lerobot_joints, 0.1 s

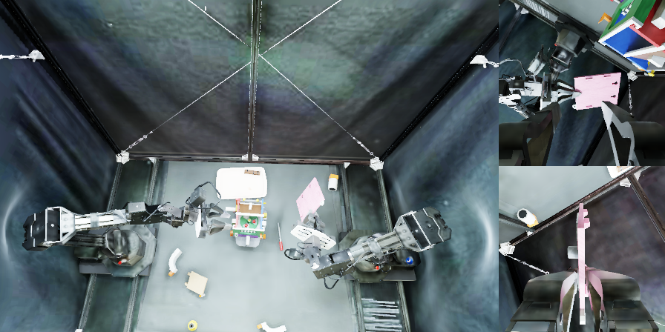R joints 19 -10 32 -56 100 -32, 102 -217 263, 90 -7 -44, 26 88 41, 6. L joints 18 -25 47 72 -17 -97, 63 70 268, 2 -96 -30, 86 17 -48, 43. Camera -212 12 1254, 44 -1 -90, 2 -100 2
{"right_j1.pos": 19.4, "right_j2.pos": -10.4, "right_j3.pos": 32.0, "right_j4.pos": -56.2, "right_j5.pos": 99.7, "right_j6.pos": -32.1, "right_grip.pos": 9, "left_j1.pos": 17.7, "left_j2.pos": -25.2, "left_j3.pos": 47.4, "left_j4.pos": 72.4, "left_j5.pos": -16.7, "left_j6.pos": -96.7, "left_grip.pos": 66}

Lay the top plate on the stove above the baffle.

{"right_j1.pos": 21.4, "right_j2.pos": -8.3, "right_j3.pos": 29.1, "right_j4.pos": -57.4, "right_j5.pos": 98.0, "right_j6.pos": -45.2, "right_grip.pos": 0, "left_j1.pos": 18.6, "left_j2.pos": -23.8, "left_j3.pos": 45.4, "left_j4.pos": 74.7, "left_j5.pos": -19.4, "left_j6.pos": -99.4, "left_grip.pos": 67}
